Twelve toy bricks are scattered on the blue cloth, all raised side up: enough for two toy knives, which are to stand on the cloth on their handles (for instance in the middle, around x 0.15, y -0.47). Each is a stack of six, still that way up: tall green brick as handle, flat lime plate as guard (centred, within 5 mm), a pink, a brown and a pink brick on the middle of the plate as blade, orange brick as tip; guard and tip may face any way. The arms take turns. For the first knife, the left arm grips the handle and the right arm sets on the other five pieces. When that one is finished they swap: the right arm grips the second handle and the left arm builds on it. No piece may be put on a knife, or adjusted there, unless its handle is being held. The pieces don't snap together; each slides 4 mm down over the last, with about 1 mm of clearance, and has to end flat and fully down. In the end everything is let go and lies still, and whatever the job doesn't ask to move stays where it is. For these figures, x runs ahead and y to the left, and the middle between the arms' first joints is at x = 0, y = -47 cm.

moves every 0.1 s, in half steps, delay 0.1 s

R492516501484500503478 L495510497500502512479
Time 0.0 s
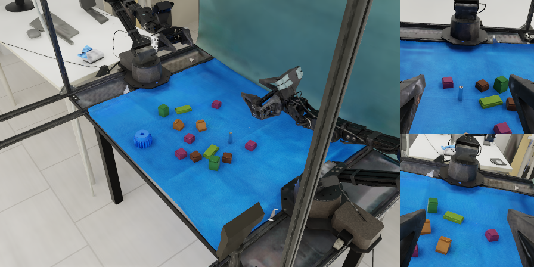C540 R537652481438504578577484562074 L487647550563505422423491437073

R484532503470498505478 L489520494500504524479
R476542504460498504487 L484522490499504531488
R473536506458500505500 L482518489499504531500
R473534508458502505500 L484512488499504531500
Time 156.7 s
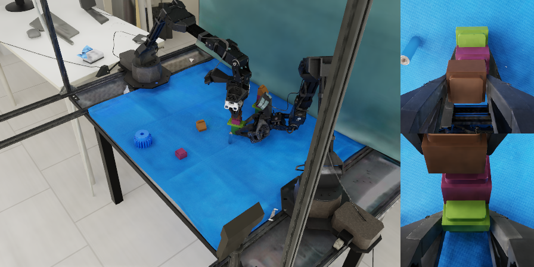C540 R535722512417544536541502591031 L534698516499600498536502593031

R501498506
R501498506 L498496498
R501498506 L498496498
R501498506
R501498506
R501498506
R501498506
R501498506
R501498506
R501498506 L503502504500498500490
R501498506 L506506509
R501498506 L505506507
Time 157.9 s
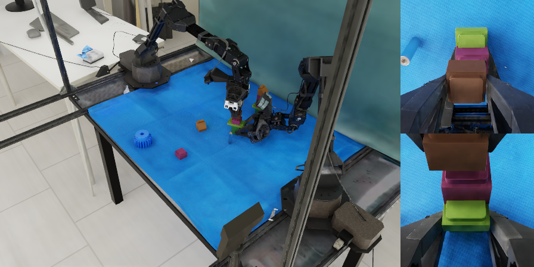C540 R535722512417544536541502591031 L534698517499600498536502593031

R501498506 L507506505
R501498506 L505506503
R501498506 L502508502
R501498506 L504508501
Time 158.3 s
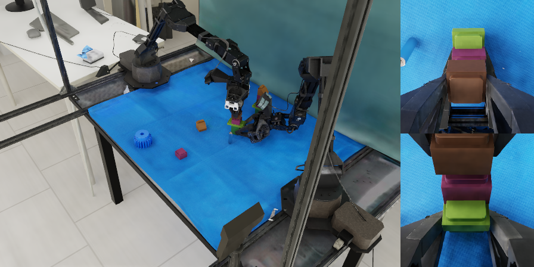C540 R535722512417544536541502591031 L534698517499600498536502593031

R501498506 L504510501
R501498506 L504510501
R501498506 L503510504
R501498506 L503508504
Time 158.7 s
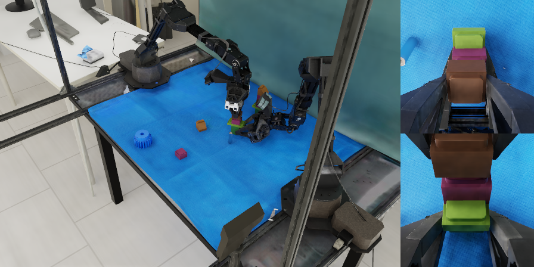C540 R535722512417544536541502591031 L534699517500600498536502593031

R501498506 L502508502
R501498506 L502506502
R501498506 L502506502
R501498506 L503506504
R503500506 L503506504
R501498506 L502506502
R501498506 L498506500
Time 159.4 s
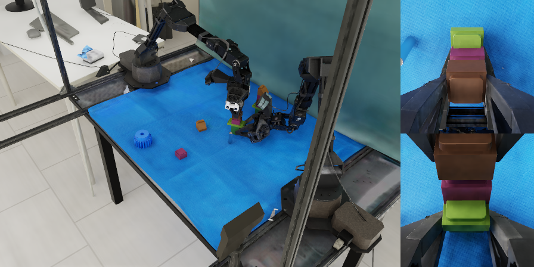C540 R535722512417544536541502591031 L535699517500600498535502593031

R501498506 L498506500
R501498506 L498506500
R501498506 L500506500
R501498506
R501498506
R501498506
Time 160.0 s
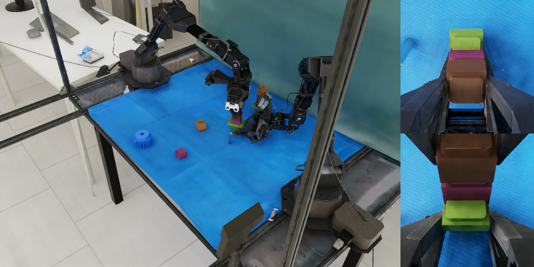C540 R535722512417544536541502591031 L535700517500600498535502593031

R501498506
R501498506
R501498506 L500502500
R501498506 L500506500
R501498506 L498510500
R501498506 L498508500
R501498506 L498504500
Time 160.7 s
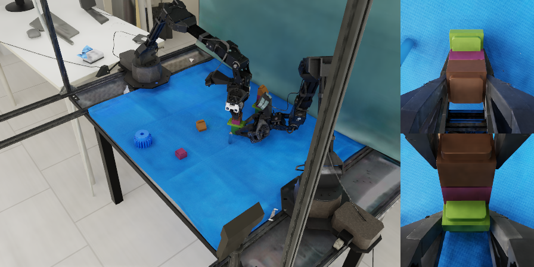C540 R535722512417544536541502591031 L535701517500600498536502593031

R501498506
R501498506
R501498506
R501498506
R501498506
R501498506
R501498506 L498500500502500502518
R501498506 L498498500502500502518
R501498506 L500496498500498500523
